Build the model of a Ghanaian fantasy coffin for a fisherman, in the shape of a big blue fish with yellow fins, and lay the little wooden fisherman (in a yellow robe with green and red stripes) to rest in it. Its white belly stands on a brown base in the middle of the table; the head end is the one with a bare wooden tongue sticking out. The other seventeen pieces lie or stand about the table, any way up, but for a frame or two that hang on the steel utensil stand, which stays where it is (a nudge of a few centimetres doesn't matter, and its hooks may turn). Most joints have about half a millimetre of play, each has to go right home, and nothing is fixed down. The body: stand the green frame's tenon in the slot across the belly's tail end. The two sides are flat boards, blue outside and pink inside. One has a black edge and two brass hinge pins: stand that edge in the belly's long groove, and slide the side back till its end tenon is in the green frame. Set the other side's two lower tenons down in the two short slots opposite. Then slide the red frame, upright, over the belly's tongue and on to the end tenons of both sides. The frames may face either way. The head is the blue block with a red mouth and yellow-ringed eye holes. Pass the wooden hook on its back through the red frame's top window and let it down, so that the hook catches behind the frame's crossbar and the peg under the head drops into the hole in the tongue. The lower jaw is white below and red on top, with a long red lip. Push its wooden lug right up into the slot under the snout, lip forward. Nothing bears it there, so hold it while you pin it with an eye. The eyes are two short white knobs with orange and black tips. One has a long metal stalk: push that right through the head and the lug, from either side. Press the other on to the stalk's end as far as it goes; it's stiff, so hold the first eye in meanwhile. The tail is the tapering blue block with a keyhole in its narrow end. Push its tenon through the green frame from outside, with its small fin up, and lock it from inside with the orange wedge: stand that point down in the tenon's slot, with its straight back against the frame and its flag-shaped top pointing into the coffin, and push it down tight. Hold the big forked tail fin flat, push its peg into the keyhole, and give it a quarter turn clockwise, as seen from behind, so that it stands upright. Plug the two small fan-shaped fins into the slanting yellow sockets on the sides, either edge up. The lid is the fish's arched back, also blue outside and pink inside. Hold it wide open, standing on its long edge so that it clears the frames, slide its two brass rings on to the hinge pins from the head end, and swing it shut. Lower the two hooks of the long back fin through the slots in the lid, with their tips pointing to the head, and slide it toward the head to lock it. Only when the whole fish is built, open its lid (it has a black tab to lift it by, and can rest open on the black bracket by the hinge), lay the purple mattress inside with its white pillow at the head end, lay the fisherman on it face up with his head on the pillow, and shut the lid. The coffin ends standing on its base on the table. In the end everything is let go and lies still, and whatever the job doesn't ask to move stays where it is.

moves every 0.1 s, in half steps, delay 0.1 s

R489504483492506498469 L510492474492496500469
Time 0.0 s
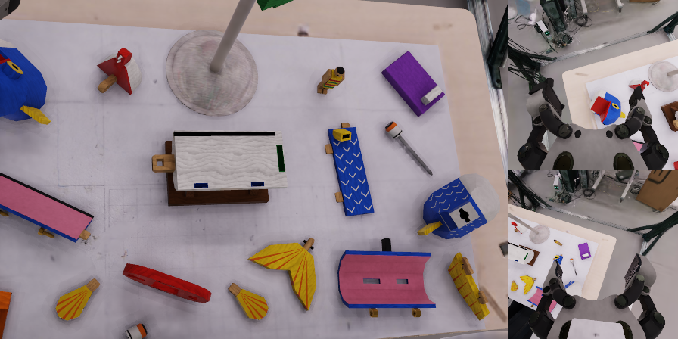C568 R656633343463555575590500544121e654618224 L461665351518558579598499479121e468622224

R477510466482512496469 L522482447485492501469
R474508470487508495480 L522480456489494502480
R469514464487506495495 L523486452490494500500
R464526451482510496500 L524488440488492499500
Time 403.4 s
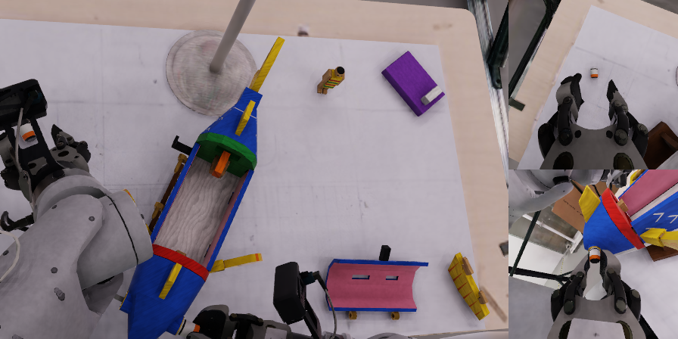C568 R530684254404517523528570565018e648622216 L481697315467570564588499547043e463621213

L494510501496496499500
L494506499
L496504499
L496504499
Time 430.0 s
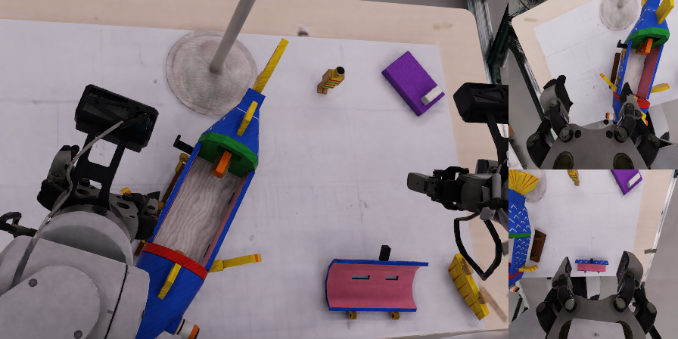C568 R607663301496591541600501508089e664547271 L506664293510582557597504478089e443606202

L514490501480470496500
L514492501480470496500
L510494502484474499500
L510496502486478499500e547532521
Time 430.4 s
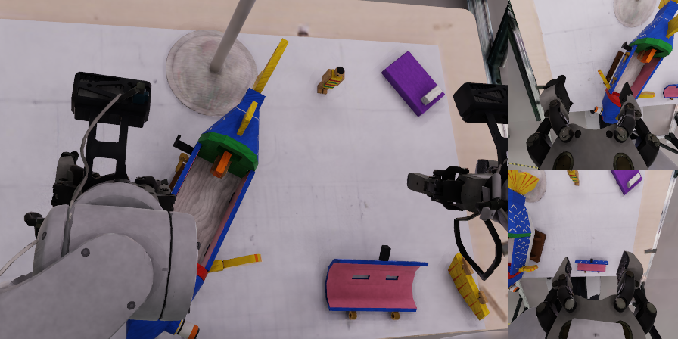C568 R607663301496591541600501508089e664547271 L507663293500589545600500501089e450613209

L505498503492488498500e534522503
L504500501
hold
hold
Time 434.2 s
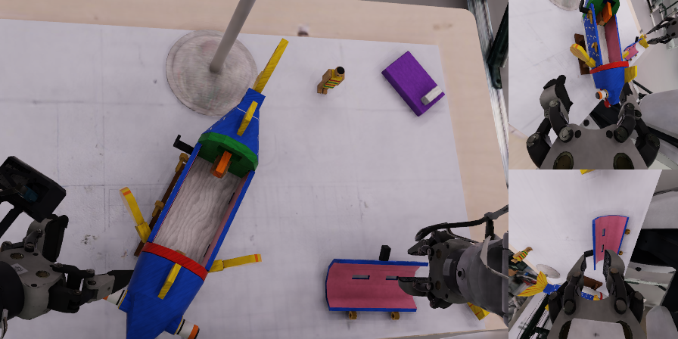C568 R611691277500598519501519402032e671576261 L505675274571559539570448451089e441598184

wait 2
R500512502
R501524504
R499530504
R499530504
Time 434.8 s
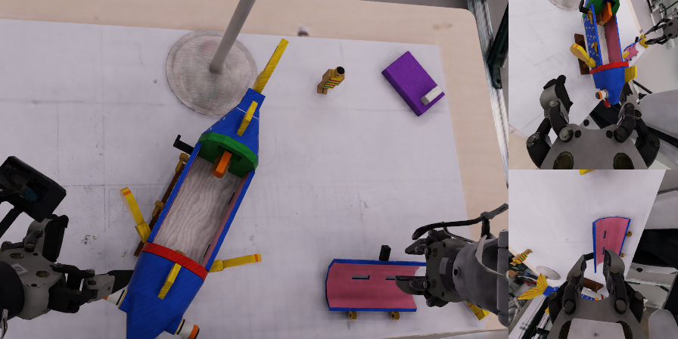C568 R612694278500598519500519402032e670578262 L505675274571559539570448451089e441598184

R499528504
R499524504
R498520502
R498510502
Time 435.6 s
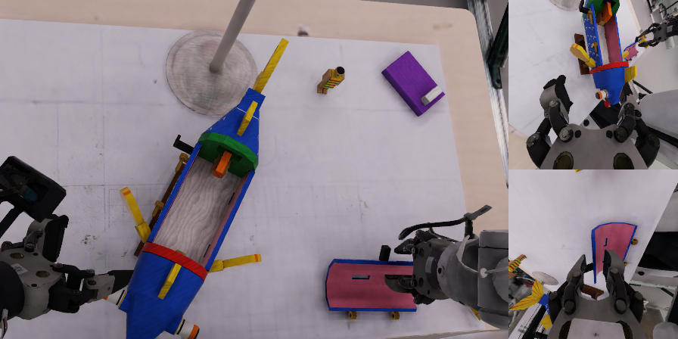C568 R612701279500598519500519402032e667581264 L505675274571559539570448451089e441598184

R498510502
R498504500498500500468
R498502500498500500468
R500500502500500500481
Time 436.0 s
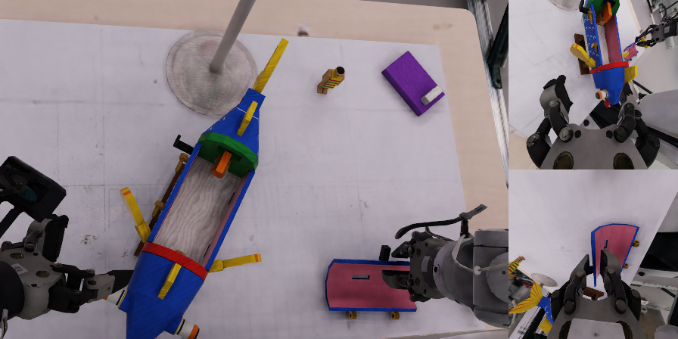C568 R612703279501598519499519402019e666582265 L505675274571559539570448451089e441598184

R500500500500500500495
R500500500500498500495
R500500500500498500495
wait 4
R500488500
R500474500
R498468500
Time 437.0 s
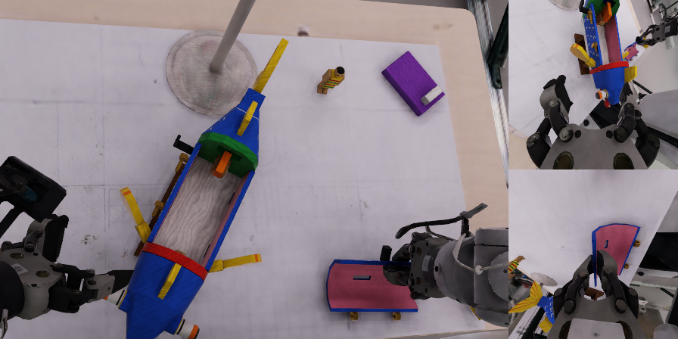C568 R612703279501598518500518402006e666582265 L505675274571559539570448451089e441598185

R498468502
R500480500
R500492500
hold
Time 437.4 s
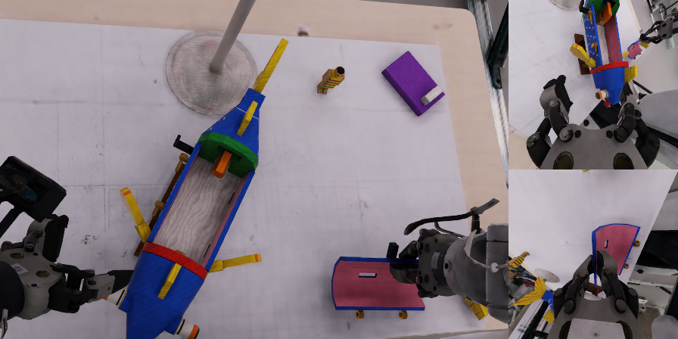C568 R611697279500598519500519402006e669579263 L505675274571559539570448451089e441598185

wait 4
Re511514476
Re521530451
Re524538440
R502502492e520538437
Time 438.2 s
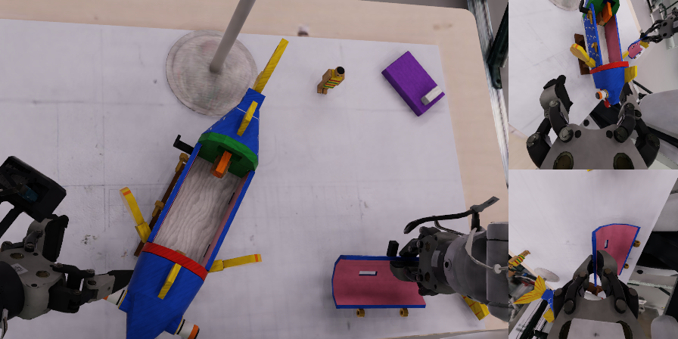C568 R611696280501598519501519402006e671583258 L505675274571559539570448451089e441598185

R502502492e516538436
R500504492e510540435
R500504492e506540436
R500504490e502540435
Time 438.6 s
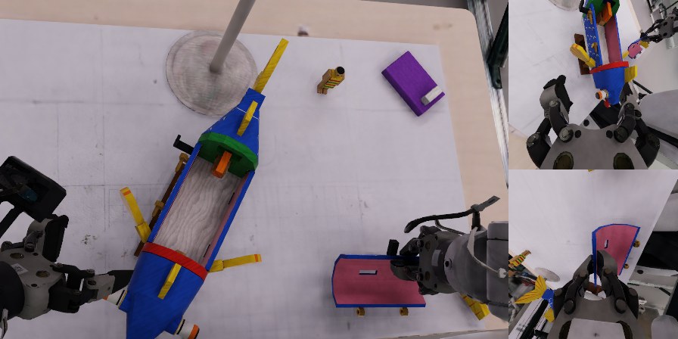C568 R611696280501598519501519402006e674590245 L505675274571559539570448451089e441598185

R502506490e498540434
R498506489e492540435
R496504489e488540436
R496504491e486532450
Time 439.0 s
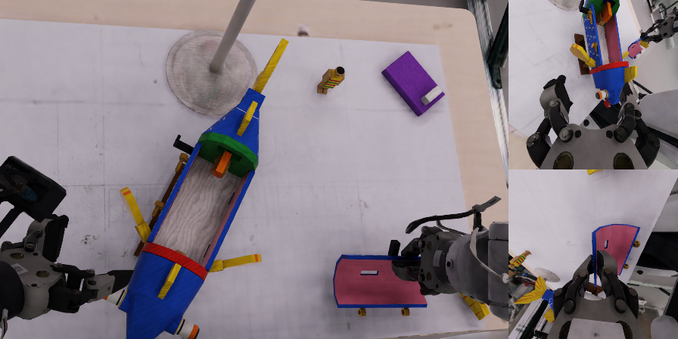C568 R612696280501598519502519402006e673597233 L505675274571559539570448451089e441598185

R495504493
R495504495
hold
hold
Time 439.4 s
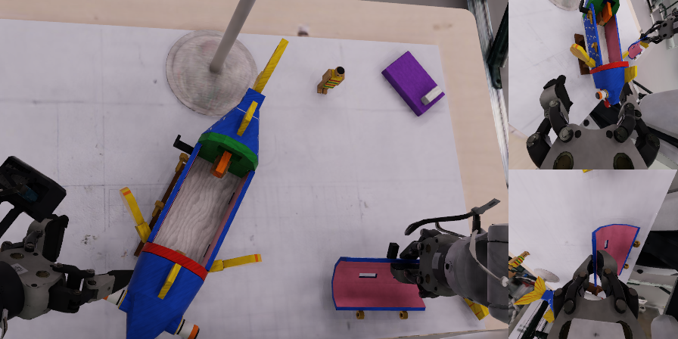C568 R611697279500598519500519402006e672601228 L505675274571559539570448451089e441598185

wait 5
R493470513503500503495
R486440526505498503495
R473414539514490509495
R465402546521484515495
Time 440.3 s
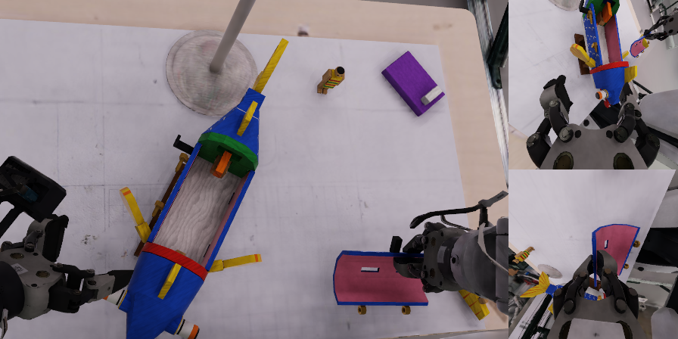C568 R609690282498598521501521402006e673599229 L505675274571559539570448451089e441598185

R458400542523482517495
R452402541525482516495
R443404537525480516495
R435408535523480515495
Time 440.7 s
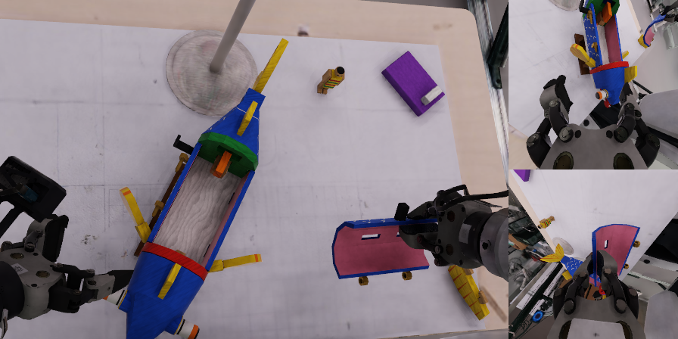C568 R600670290483592535510537408006e677592230 L505675274571559539570448451089e441598185

R427414533523478515495
R419416531525476518495
R412422528525474518495
R408426525525474516495
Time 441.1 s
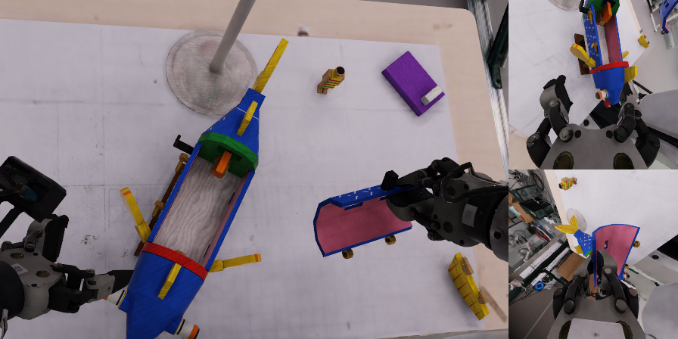C568 R585654297467582546519554418006e676592232 L505675274571559539570448451089e441598185

R414442518519478515495
R422456509516480512495
R428462509516480510495
R426468508516480510495
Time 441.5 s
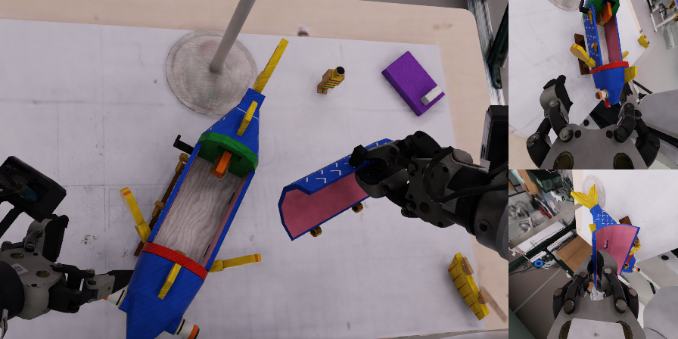C568 R569643300453572551526566430006e671599236 L505675274571559539570448451089e441598185

R426472508514480509495
R429476505512480509495
R429482505515478507495
R426488502517476508495
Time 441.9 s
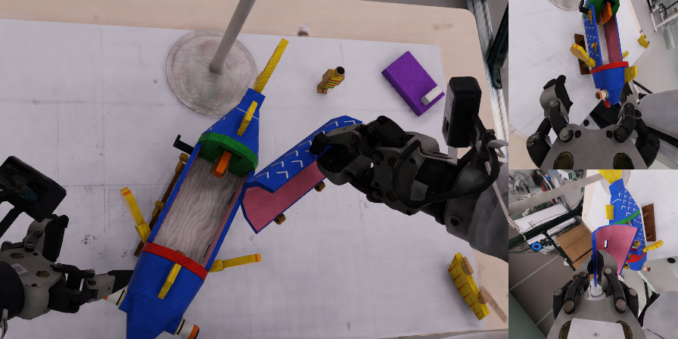C568 R555637302442564551532575442006e665605241 L505675274571559539570448451089e441598185

R434490500513480507495
R435498498513480505495
R429502499518476504495
R441506497514480503495
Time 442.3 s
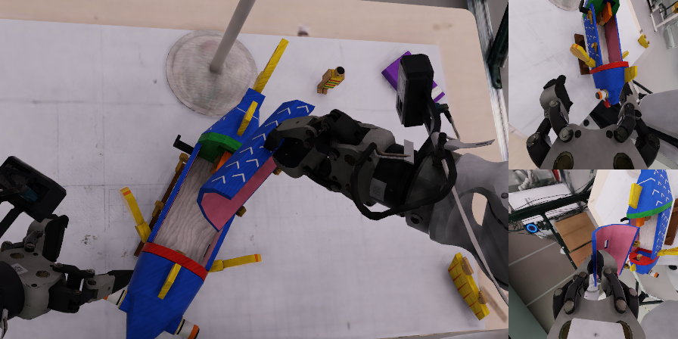C568 R541636302432556548537582457006e659609246 L505675274571559539570448451089e441598185

R444512496514480503495
R436522494516474503495
R450520493512480501495
R459530493508486500495
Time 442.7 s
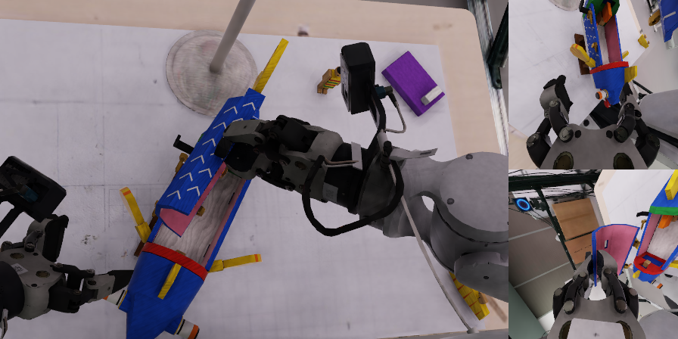C568 R530640302424549542541587472006e654611251 L505675274571559539570448451089e441598185

R451540489510484500495
R454544488508486500495
R462550487502492500495
R468554487
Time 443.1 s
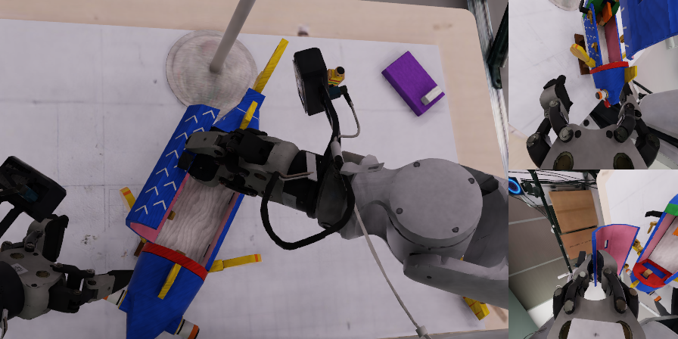C568 R521647300420547538543588481006e649613254 L505675274571559539570448451089e441598185

R478540487
R485534486
R488534489
R492530490
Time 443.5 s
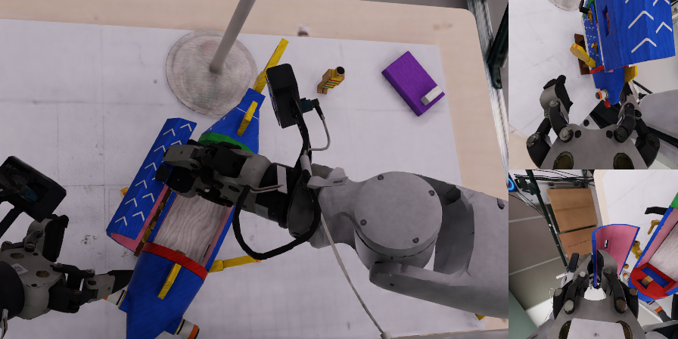C568 R517655299420547538543588482006e644615254 L505675274571559539570448451089e441598185

R494524490
R493520492
R496522491
R495518493
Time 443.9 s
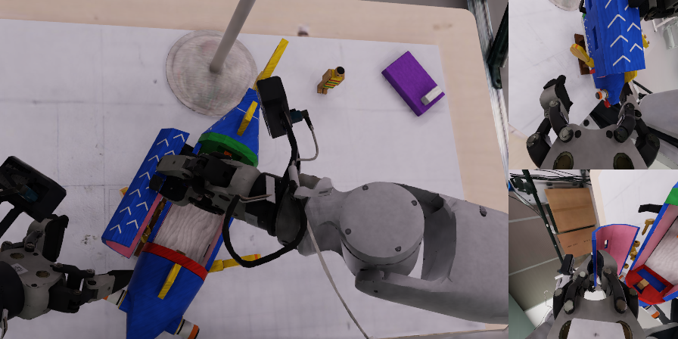C568 R516660298420547538543588481006e643617254 L505675274571559539570448451089e441598185

R497512495
R500504500
R503500507
R506500511
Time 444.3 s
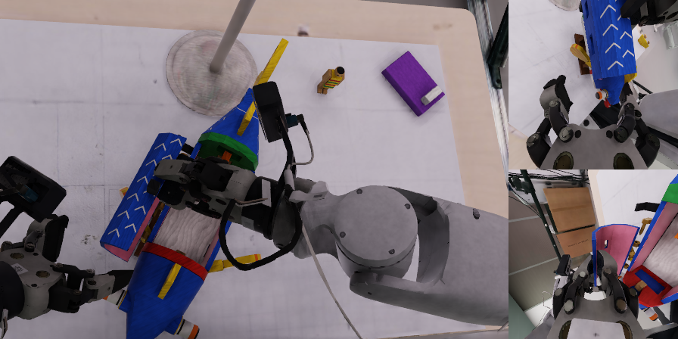C568 R516662297420547537543588481006e642617253 L505675274571559539570448451089e441598185

R507498516
R506498511
R503498505
hold
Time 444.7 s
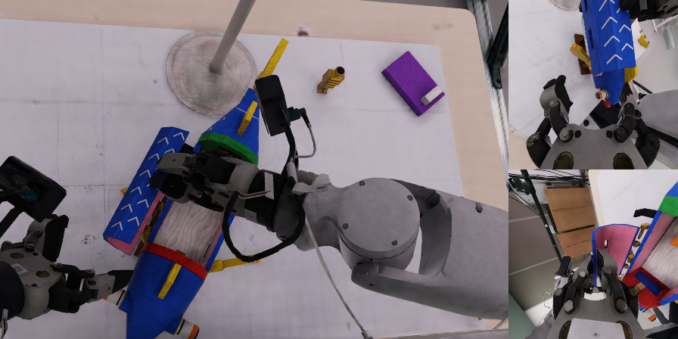C568 R517662299420547537543588481006e643617254 L505675274571559539570448451089e441598185

hold
hold
R502500500
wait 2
R503498507
R506498511
R509500516
R509500516
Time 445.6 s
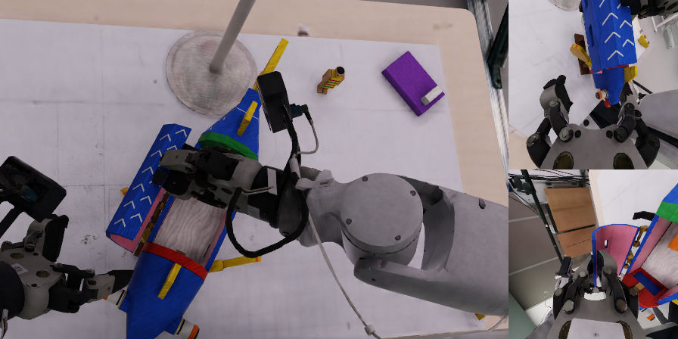C568 R518662300420547537543588481006e643616255 L505675274571559539570448451089e441598185

R506500511
R503500513
R505500513
R506500511
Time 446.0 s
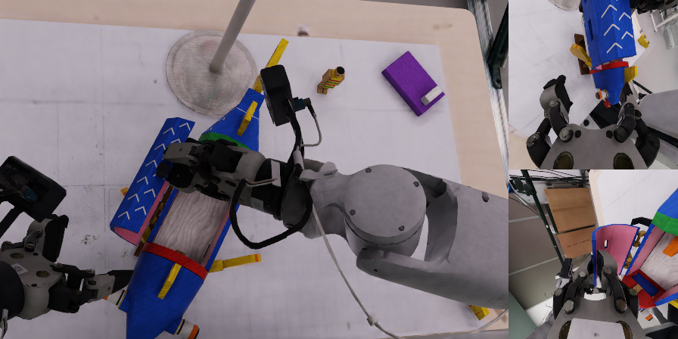C568 R518662302420547537543588481006e644615255 L505675274571559539570448451089e441598185

R505500507
R503502505
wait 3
R503502507500500498508
R506502511
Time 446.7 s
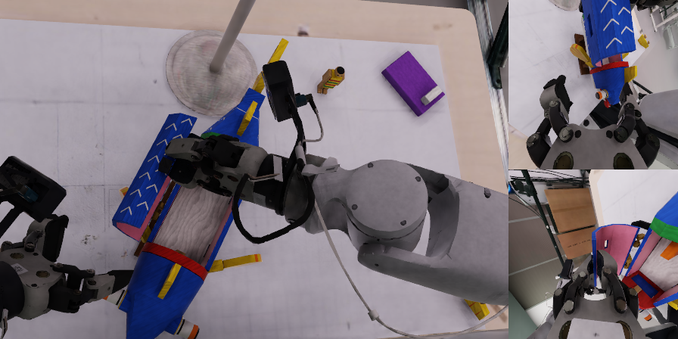C568 R519662304420547537543588481006e644615256 L505675274571559539570448451089e441598185

R507502514
R509502514
R506502510
R505502505
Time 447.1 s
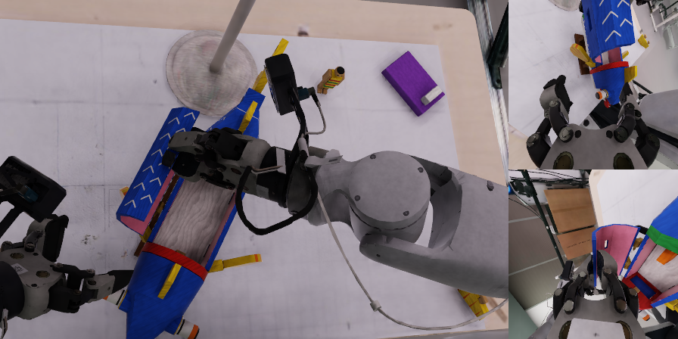C568 R520662305420547536543588481006e644615256 L505675274571559539570448451089e441598185

R503502505
R503502505
R503502505
R503502505
R503502505
R503500505
R503500505
R503500503
R503500503
R503500503
R503500503
R503500503500502502516
R502500502500502502516
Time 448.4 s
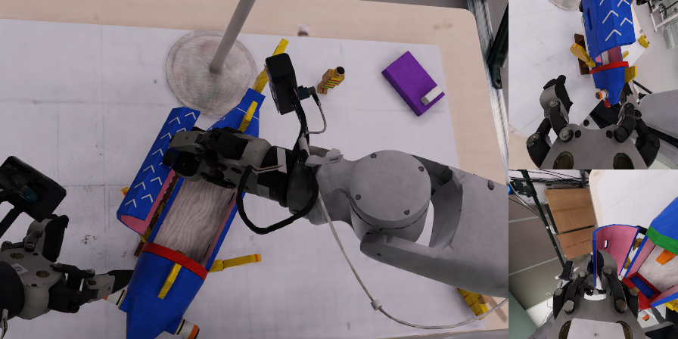C568 R520662306420547537543588481009e644614256 L505675274571559539570448451089e441598185

R497502495500498500510
R492500490
R492500488
R492500488
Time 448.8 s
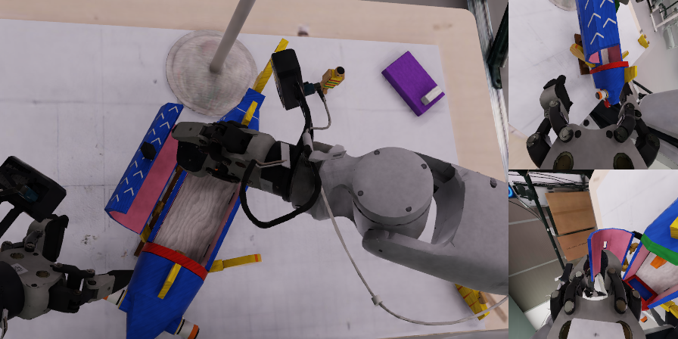C568 R521662308421547538543588482021e645614256 L505675274571559539570448451089e441598185

R492500488
R504492482
R515484477
R511488480
R510490482
R511488480
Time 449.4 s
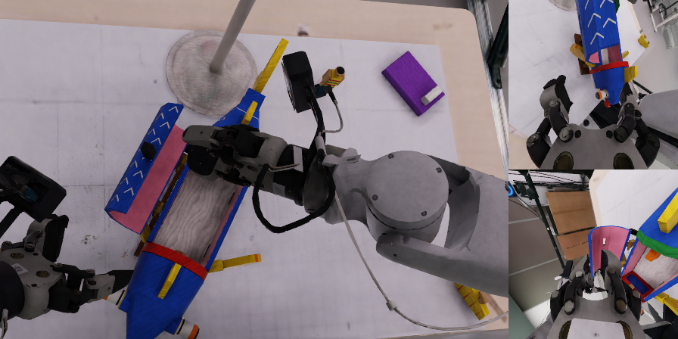C568 R524661307420547538544588482021e648613256 L505675274571559539570448451089e441598185

R513488480
R504492482
R501494484
R503492484
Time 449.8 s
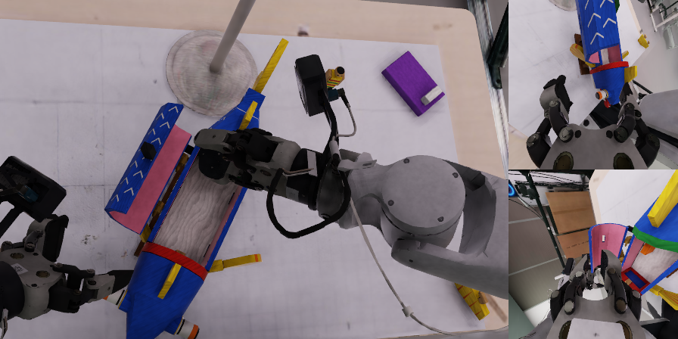C568 R527659305420547538544588482021e651611254 L505675274571559539570448451089e441598185

R506492483
R506492483
R504492482
R501492486
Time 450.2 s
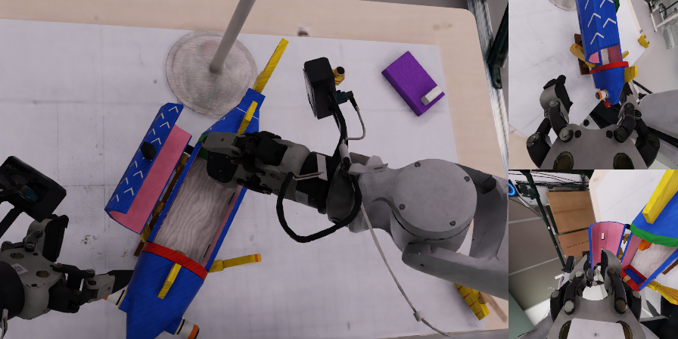C568 R530657304420547538544588482021e653610253 L505675274571559539570448451089e441598185

R497496487
R492498488
R492498488
R492498488
R492498488
R492498488
R492498488
R494498490
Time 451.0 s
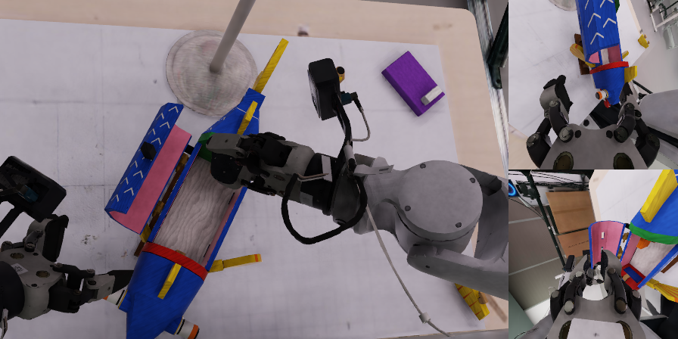C568 R530657303420547538544588482021e654610253 L505675274571559539570448451089e441598185

R495498493
R495500495
R497500497
hold
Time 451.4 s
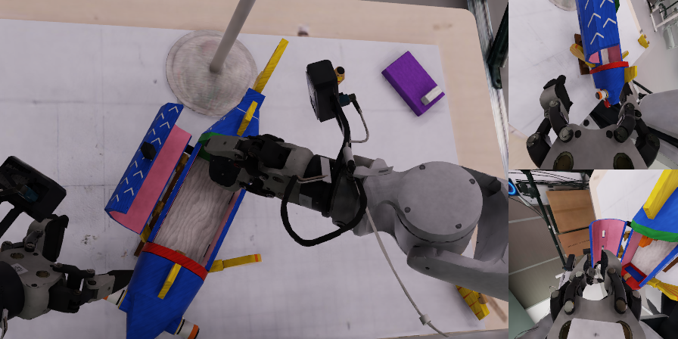C568 R530657303420547537543588482021e654610252 L505675274571559539570448451089e441598185

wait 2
Re495518474
Re488536452
Re482542441
Re476540440
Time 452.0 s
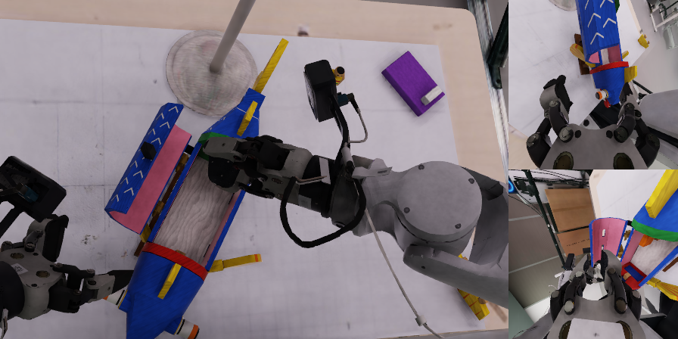C568 R529657302420547536544588483021e653613249 L505675274571559539570448451089e441598185

Re473538439
Re468536440
Re466532441
Re462530442
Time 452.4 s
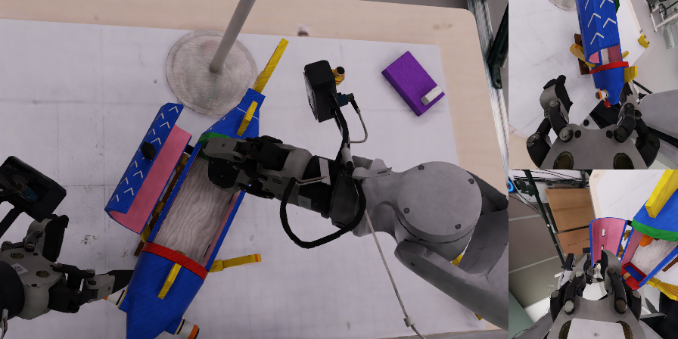C568 R529657302420547536544588483021e646622236 L505675274571559539570448451089e441598185

Re458528442
Re453524443
Re450522446
Re448518448
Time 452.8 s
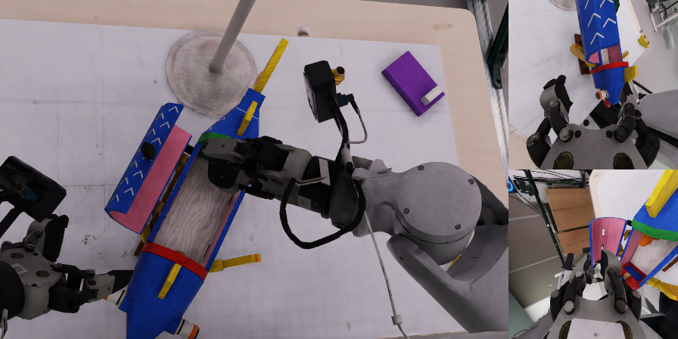C568 R529657302420547536544588483021e638627225 L505675274571559539570448451089e441598185

Re446514449
Re488502487
Re488502487
R504504501e513498507
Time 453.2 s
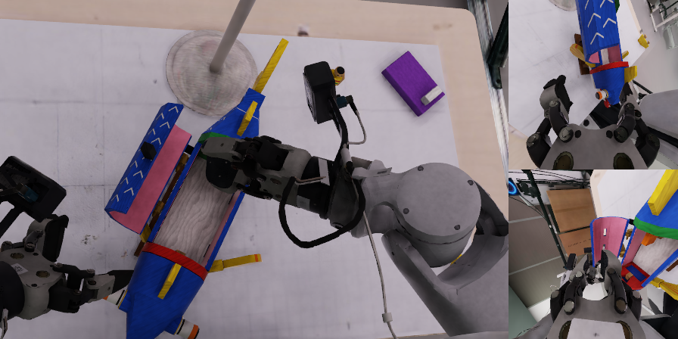C568 R529657302420547537543588482021e631629218 L505675274571559539570448451089e441598185

Re492502492
R504502501e513498507
Re492502492
R503502503e510498508
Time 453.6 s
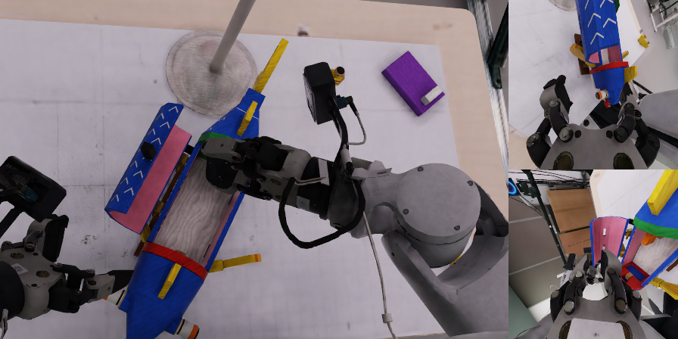C568 R529657302420547537543588482021e631629218 L505675274571559539570448451089e441598185

Re490502492
R504504501e511498506
Re492502490
R504502501e512498509
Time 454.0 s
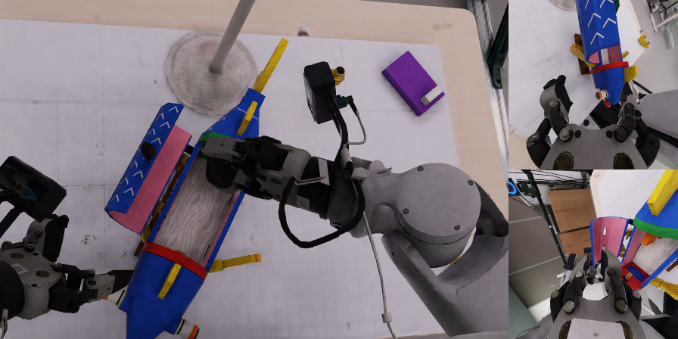C568 R529657302420547537543588482021e631629218 L505675274571559539570448451089e441598185

R501498504e492502492
R503502503e510498508
Re492502492
R504504501e513498507
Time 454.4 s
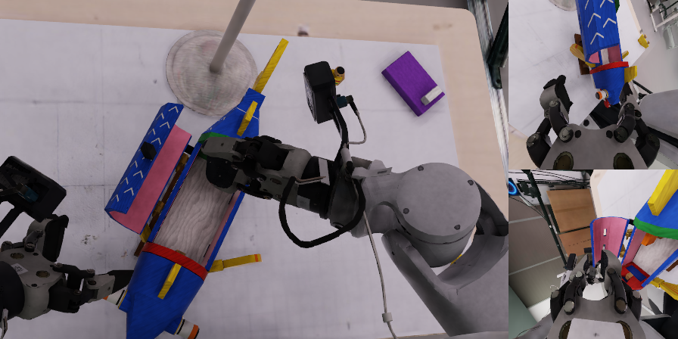C568 R529657302420547537543588482021e631629218 L505675274571559539570448451089e441598185

Re492502490
R504504501e511498506
Re492502492
R504502501e512498509
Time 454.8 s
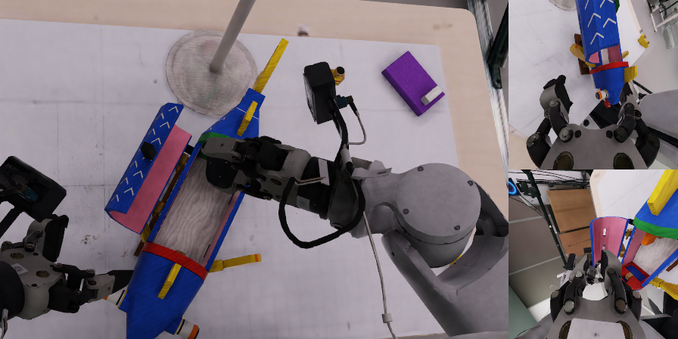C568 R529657302420547537543588482021e631629218 L505675274571559539570448451089e441598185

Re492502492
R503502503e510498508
Re490502492
R504502501e511498506
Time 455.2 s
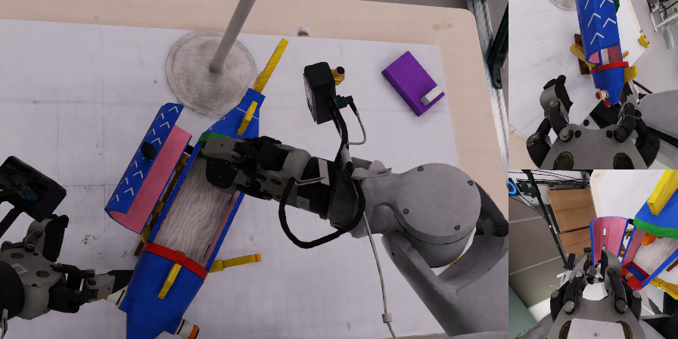C568 R529657302420547537543588482021e631629218 L505675274571559539570448451089e441598185

Re492502490
R504504501e512498509
R501498504e492502492
R503502503e510498508
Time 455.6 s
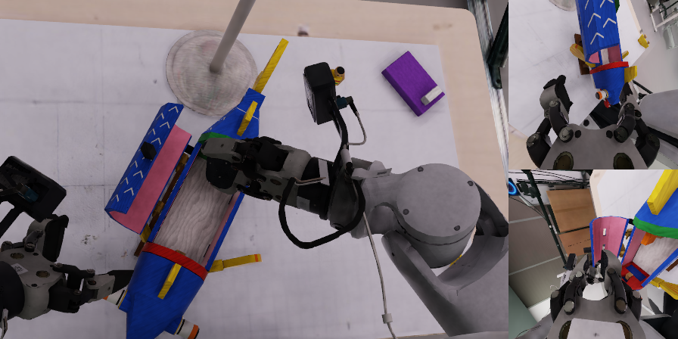C568 R529657302420547537543588482021e631629218 L505675274571559539570448451089e441598185

Re490502492
R504504501e511498506
Re492502490
R504504501e512498509
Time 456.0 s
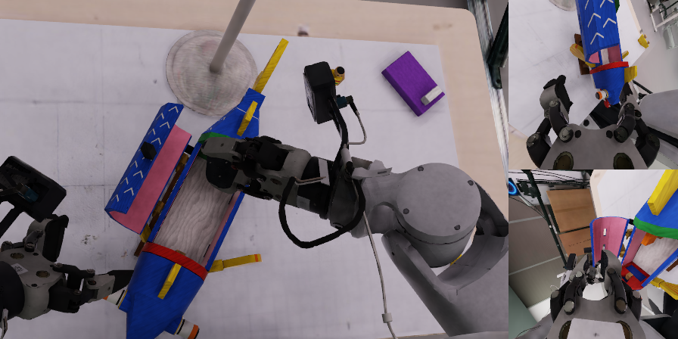C568 R529657302420547537543588482021e631629218 L505675274571559539570448451089e441598185

Re492502492
R504502501e510498508
Re490502492
R503502503e510498508
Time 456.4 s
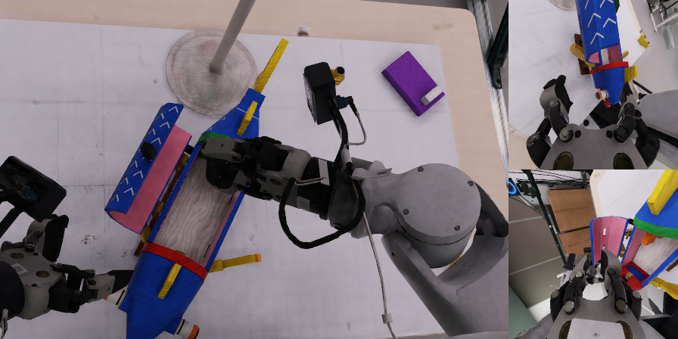C568 R529657302420547537543588482021e631629218 L505675274571559539570448451089e441598185

R501498504e492502492
R503504503e512498509
Re492502492
R504504501e511498506
